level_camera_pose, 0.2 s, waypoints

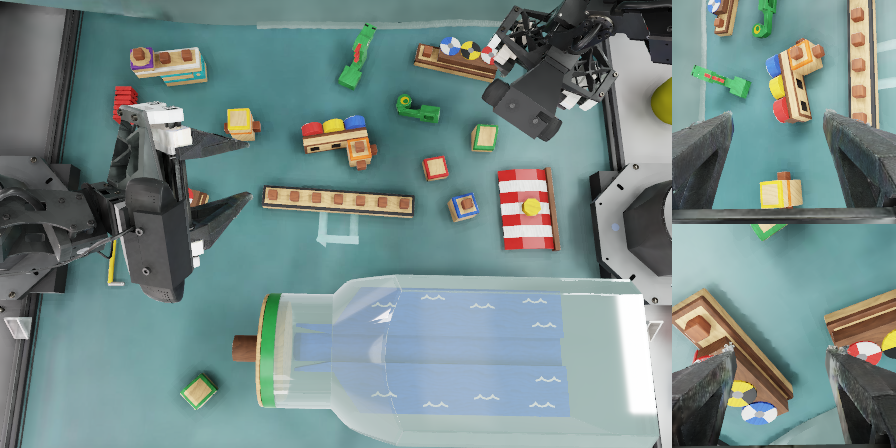R 272 586 330, 3 99 17, -82 -7 57, 50. L -99 448 148, 72 57 39, -2 58 -81, 49. Camera 667, 1 98 21, 100 -1 0
R568646332503599517418493557050 L475612287572557539498558419049

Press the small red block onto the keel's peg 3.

R553645322499600509444492582049
